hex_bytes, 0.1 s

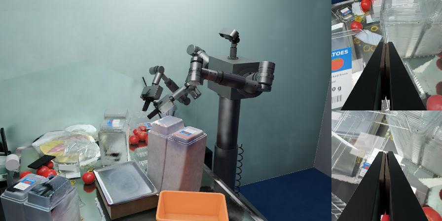R -132 657 1818, -34 72 -60, -67 26 69, 0. L -94 661 1707, -77 63 -10, -7 7 100, 0. Camera 969, 0 34 94, 100 0 0

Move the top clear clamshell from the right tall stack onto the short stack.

6FF87A9258117ED7F3FFF6D28168F38218037E6FFF
